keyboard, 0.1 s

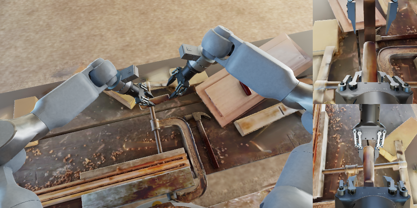R 54 736 452, -46 88 -7, -14 0 99, 61. L -14 807 442, 57 82 7, 13 0 -99, 37. Camera 965, 0 88 47, 100 0 0

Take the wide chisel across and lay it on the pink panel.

L> r1 x37
